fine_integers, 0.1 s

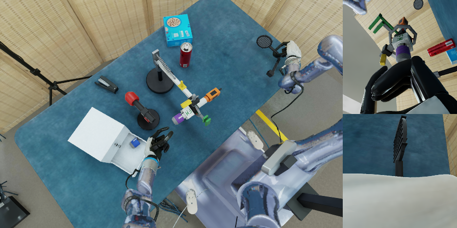R 356 -551 54, 83 11 -54, 21 -97 13, 10, tips -20 97 106, -41 105 135, -31 76 72, -48 78 65, -63 79 55. L 374 159 149, 25 -93 28, 58 -9 -81, 46, tips 12 90 121, 31 126 141, 29 79 84, 44 75 72, 59 76 62. Camera 242 261 920, 22 -19 -96, -65 -76 0
35605,-55083,5357,27212,3918,15058,1010,-2029,9661,10579,-4116,10545,13456,-3051,7627,7221,-4758,7808,6519,-6273,7935,5476,37388,15946,14945,2380,15520,-19202,4609,1184,8991,12108,3092,12601,14125,2854,7924,8380,4370,7461,7234,5893,7636,6190

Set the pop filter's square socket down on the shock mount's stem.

37226,-50874,7304,27383,570,15436,0,-2033,9661,10586,-4112,10523,13446,-3050,7628,7218,-4758,7808,6519,-6270,7936,5471,34530,20345,14807,2329,15555,-19187,5396,1158,9051,12026,3092,12583,14122,2847,7924,8366,4370,7461,7234,5893,7635,6189
